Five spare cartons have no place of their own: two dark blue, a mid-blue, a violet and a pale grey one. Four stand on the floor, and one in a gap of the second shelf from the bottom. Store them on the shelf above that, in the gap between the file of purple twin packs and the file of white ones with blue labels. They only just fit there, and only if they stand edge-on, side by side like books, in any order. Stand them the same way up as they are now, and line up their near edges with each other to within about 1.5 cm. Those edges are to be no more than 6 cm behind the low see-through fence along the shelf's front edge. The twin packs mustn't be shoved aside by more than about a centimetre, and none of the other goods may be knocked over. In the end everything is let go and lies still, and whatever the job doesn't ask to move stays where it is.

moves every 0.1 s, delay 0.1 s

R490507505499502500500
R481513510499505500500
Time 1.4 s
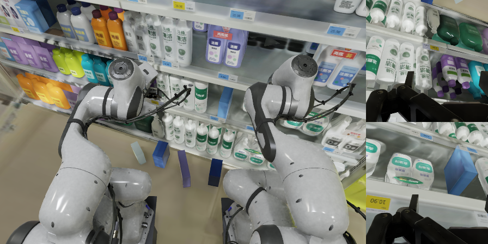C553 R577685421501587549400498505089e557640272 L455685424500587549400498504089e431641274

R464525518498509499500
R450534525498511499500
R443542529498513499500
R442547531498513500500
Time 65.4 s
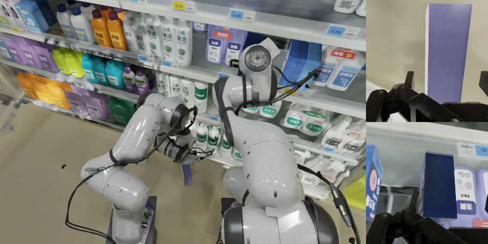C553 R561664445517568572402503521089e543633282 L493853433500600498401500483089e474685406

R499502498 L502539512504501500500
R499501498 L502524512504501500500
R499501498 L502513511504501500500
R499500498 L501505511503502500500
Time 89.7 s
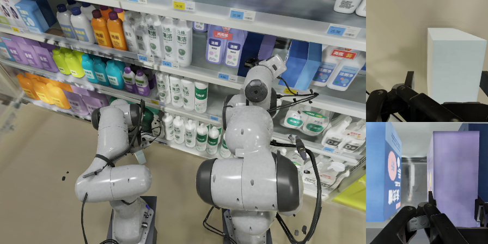C553 R580669460532537587406500535049e529624305 L410869466500600499413500451089e422705415

R501496502507500498490
R501496503510500497490
R502497504512499496490
R502499505510499497490
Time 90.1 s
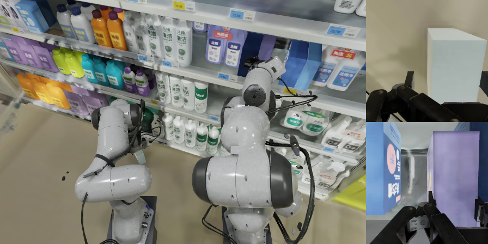C553 R580666460533529590406500535049e527624307 L410869466500600499413500451089e422705415

R502501505508499498490
R502502505504499500490
R500501504
R500500504
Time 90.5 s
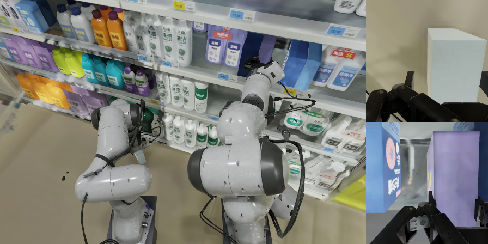C553 R581666461534521592406501535049e525624313 L410869466500600499413500451089e422705415

R499500503
R499500503
R499500503
R499500503
R499500503
R500500503
R500500503
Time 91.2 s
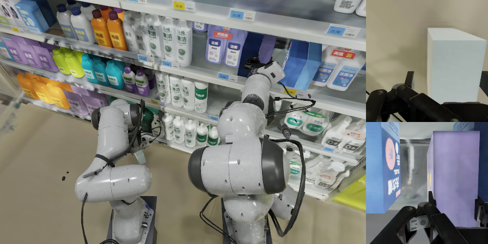C553 R581666461534520592406500534049e525624313 L410869466500600499413500451089e422705415

R500499503
R500499502
R500498502
R500498502
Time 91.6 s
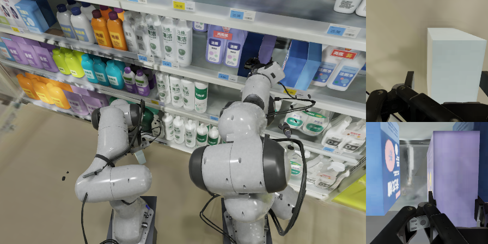C553 R581667461533520592406500534049e526623314 L410869466500600499413500451089e422705415

R500498502
R500506503
R499514503499500501490
R499522503498500501490
R500527502496500501490
R500527500496500501490
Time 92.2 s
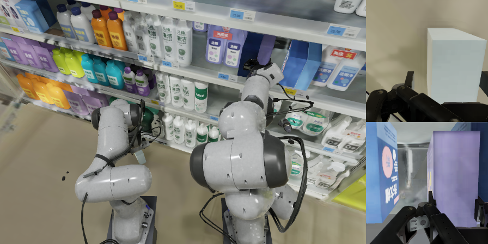C553 R580669462533521592406499534049e526623316 L410869466500600499413500451089e422705415

R499526499495500501490
R498524499495500501490
R497522498495499500490
R498516498496499500490
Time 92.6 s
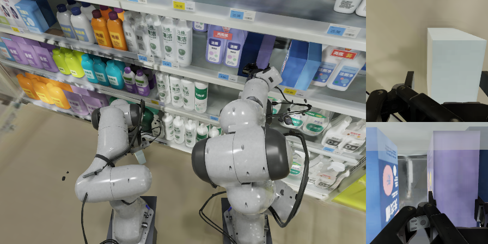C553 R580676462532526591406498534049e528621319 L410869466500600499413500451089e422705415

R498511498497499499490
R498508499
R498509499
R498508499
R498508499
R498508499
R498508499
R498508499
R498508499
R498508499
R498508499
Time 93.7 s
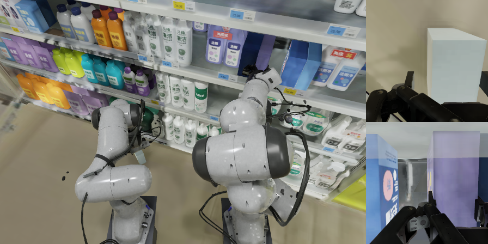C553 R580678462532527591406498534049e528621319 L410869466500600499413500451089e422705415

R498507499
R499505499
R499504500
R499503500
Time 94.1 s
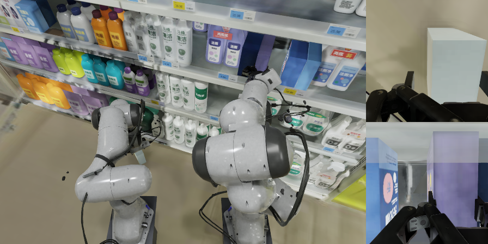C553 R580679462532528591406499533049e528621320 L410869466500600499413500451089e422705415

R499503500
R499502500
R500502500
R500502500
R500502500
R500502500
R500502500
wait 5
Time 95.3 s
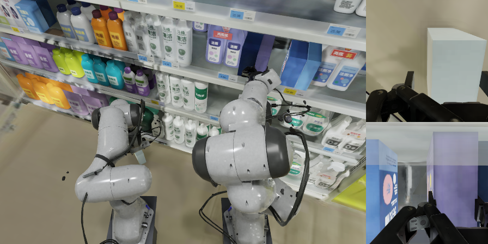C553 R580680462532528591406500533049e528621320 L410869466500600499413500451089e422705415

R501500500
R503500500
R503500499500501501528 L500500500500500500460
R503500499500501501528 L500500500500500500460
R503499498500501501528 L500500500500500500460
R503498498500501501520 L500500500500500500460
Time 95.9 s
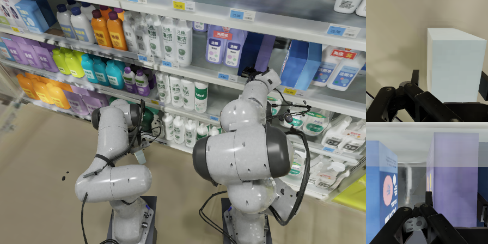C553 R580680462531528591406500533061e528621320 L410869466500600499413500451072e422705415

R501499492496501502511 L500485500500500500460
R499500487492501504500 L500471500500500500460
R495499480487502505500 L500443499500500500460
R491496475486502506500 L501417498500500500460
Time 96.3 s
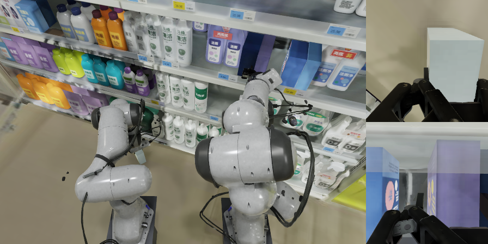C553 R580683461531535588405501533077e530621316 L410867466500600500413500451049e422702415

R489493472485502506500 L505396495499500500460
R488492470485502507500 L509384490
R489492471485502507500 L518381481497500499490
R489494473485502506500 L526383474496499498490
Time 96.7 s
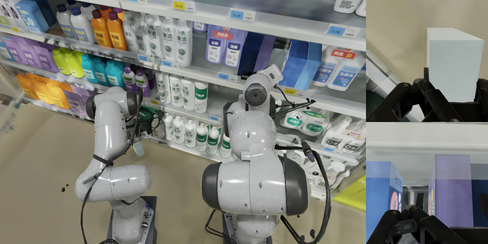C553 R578684454530552580406501534077e533625301 L410844470500600501412500452049e423682414

R491494478488501505500 L536388469496498498490
R492495483491501504500 L542392466496498498490
R494496489495500503460 L550398465496498498490
R496498493497500503460 L555402464496497497490
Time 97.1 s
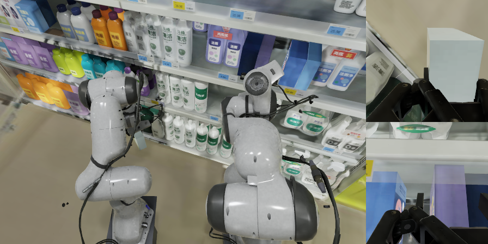C553 R576684448529562573407502535075e535628292 L420815466501600497413500451049e429656406

R498500503499499503460 L559405465496497497490
R501501512500499502460 L560407466496497497490
R502502520500499502464 L560409467497497497490
R504502526500499502474 L559410468497496497490
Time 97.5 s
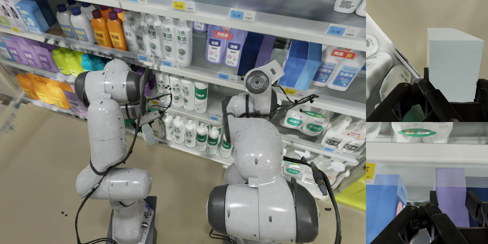C553 R576685448529564571407502535040e536628292 L438791459503600492414499449049e437636391

R507501531501500502483 L558411469498496496490
R509501533501500501492 L558411470498497496490
R508501532 L556415472498497496490
R507501530 L554420474499497496490
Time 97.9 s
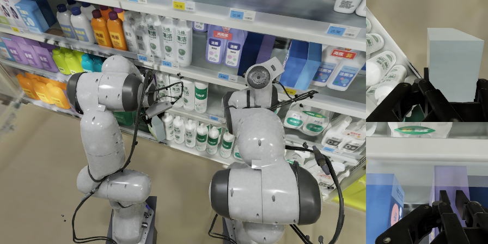C553 R578687454528565571406502535018e537624299 L455767452505599487416498446049e441623373

R505499523 L547431478499498496490
R503497517 L541441481500498496490
R501495511 L531456486500498496490
R500494508 L525467490500499496490
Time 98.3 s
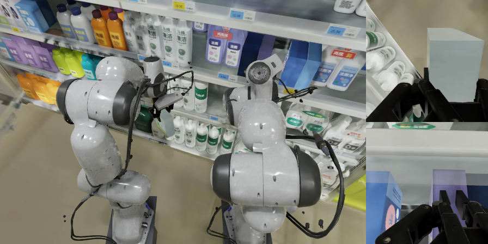C553 R579688458527566570406502535018e538621306 L468749446506599485417497445049e440618359

R500494507 L516478494500499496490
R500494506 L512486497501500496490
R500494506 L509490500501500497490
R501494506 L509491501501500497490
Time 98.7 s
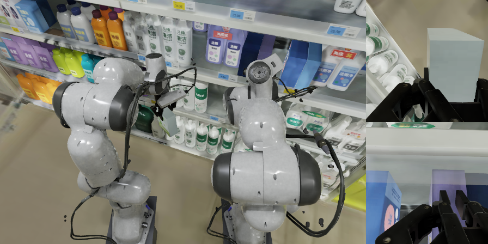C553 R579688459527566570406502535018e538621307 L471744444507599485417497444049e440616355

R501494506 L508491501501500497490
R501494506 L508491501501500497490
R501494506 L509491501501500497490
R501494506 L509491501501500497490
R501495506 L509491501501500497490
R500497504 L509491501501500497490
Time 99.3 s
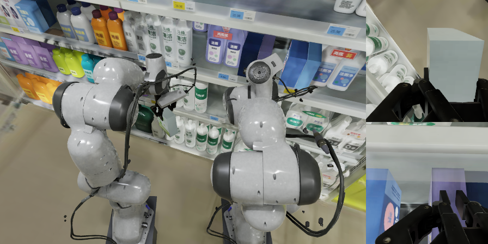C553 R579687459527565571406502535018e538621307 L471744444507599484417497444049e440616355

R500498503 L509491501502500497490
L507491502502500497490
L504493502
L502495502
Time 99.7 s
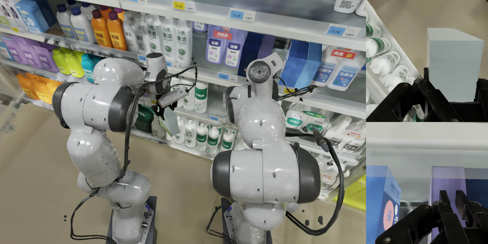C553 R580687460528564571406502535018e538620308 L473743444508598485417498444049e440616354

L501497501
L501497501
L501497501
L501497501
L501497501
L501497501
L501497501
hold
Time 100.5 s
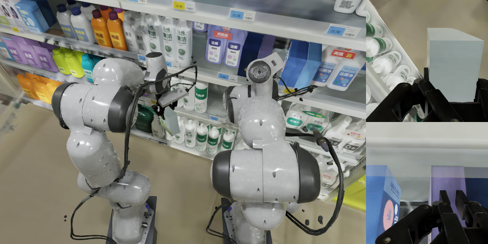C553 R580686460527564572406501535018e538620308 L474742444509598485418499443049e440616353

hold
hold
L498501500
L499502500
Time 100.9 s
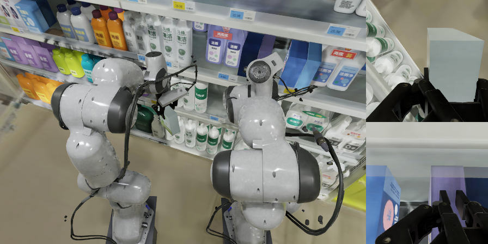C553 R580686460527564572406501535018e538620308 L474741444510599486418500443049e440616353

L499502499
hold
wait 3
R496493490 L509491497499498499490
R492486480 L517480495498496499490
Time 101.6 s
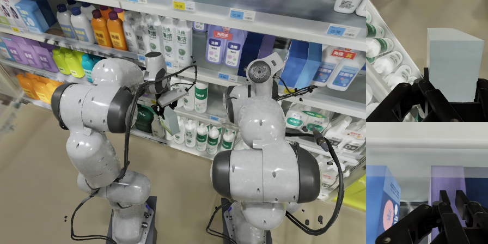C553 R580686460527564572406501535018e538620308 L473741444510598486417500444049e440616353

R486473462 L533460491496493497490
R479464445 L545443487494490497490
R474462434498496501500 L554430485493488496490
R472465428498493500500 L559425484493487496490
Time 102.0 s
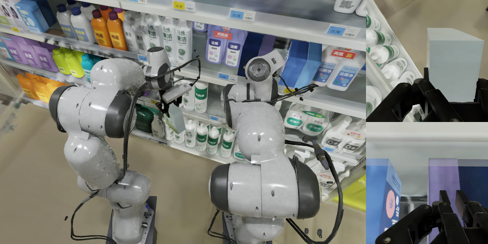C553 R576679455527564572407500536018e537625298 L482732441515597483420501440049e440615349

R469479429496484501500 L557428484493486496490
R467491434494477501500 L553434485493487497490
R462502437492468501540 L544445488494488497490
R458508440491463501540 L537454492494489498490
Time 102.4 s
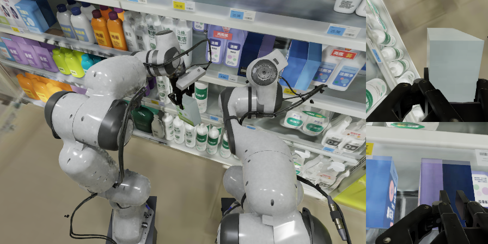C553 R569669441521565573404501527018e541636278 L497713436522596480427502432049e439614342

R454514444490459501540 L527467495495491499490
R452518447489458500540 L520476498496493500490
R452526453489457499540 L513486500496495500490
R453531458488457498540 L508493501497496501490
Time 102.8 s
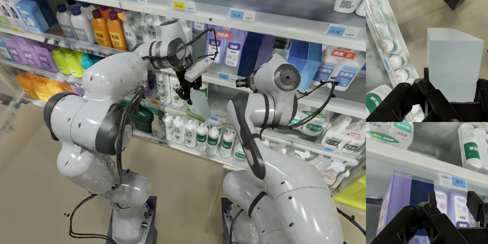C553 R557670425493573568401502488052e561648265 L507701433526594479432502427049e439614340

R454540465488458497532 L504497502497497501490
R455545470488458496524 L503498502498497501490
R457546475489461495515 L504498502498497501490
R460546479489463495507 L503498503498497501490
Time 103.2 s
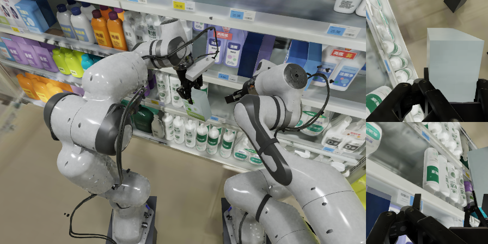C553 R545679417473580554412503452086e577651266 L507700433527594478433502426049e439614340

R459543490490469495500 L503498503498497501490
R458541499491474496500 L503498503498497501490
R458535509493481497500 L503498503498497501490
R460529518496487499500 L503498503498497501490
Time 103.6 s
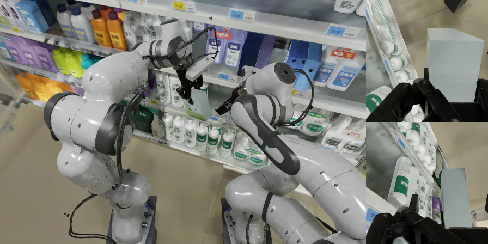C553 R534690414465585539428502431089e586645273 L508700433527594478433502426049e439614340

R468522519497491499500 L503498503498498501490
R475516517498494500500 L503499503
R483509511498495500500 L502501503
R489504506499496500500 L500502503
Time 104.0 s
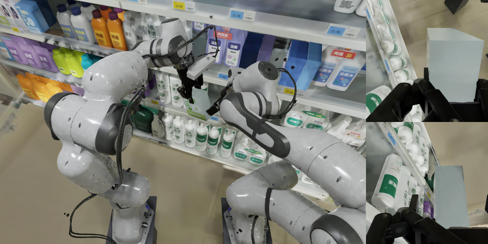C553 R526696419464586535432501426089e588636283 L508699433527594478434501425049e439614340

R492502501500496500500 L500502503
R494501499500496501500 L500502502
R494501497500496501500 L500501502
R494501497500496501500 L500501502
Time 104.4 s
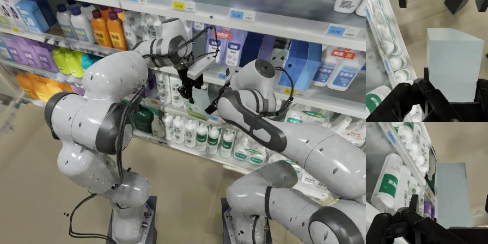C553 R525697421464587534432501426089e587633286 L508699433527594478434501424049e439614340

R494501497500496501500 L499501502
R494501497500496501500 L499502503
R494502497500496501500 L499502503
R495502497500496501500 L499502502
R497502498 L500502502
R498502499 L500502502
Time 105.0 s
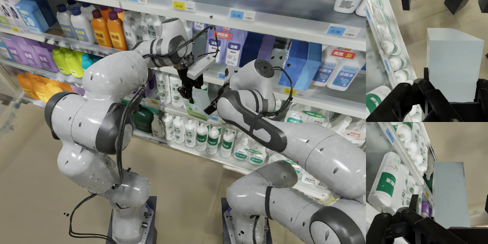C553 R524697421463587534434501425089e588633286 L508699433527594478435501424049e439614340

R499502499 L500502502
R498502499 L500502502
R498502499 L500502502
R498502499 L499501503
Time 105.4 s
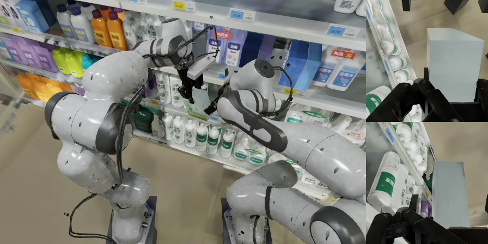C553 R524697421463587534434501425089e588633287 L508699433527594478434501424049e439614340

R499502499 L499501502
R499502499 L499500502
R499502499
R499501499
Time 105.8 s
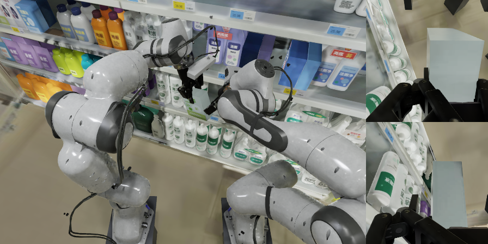C553 R523697421463587533435501424089e588633287 L509699433527594477435500424049e440614341

R499501499
hold
hold
hold
R492505506499500500493
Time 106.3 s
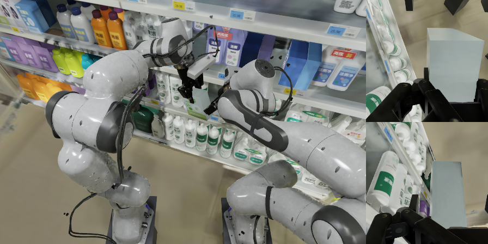C553 R523697420462587533435501424089e588633287 L509699433527594477435500424049e440614341

R484509512499500500493
R477513519499501500495
R473516524
R476514523
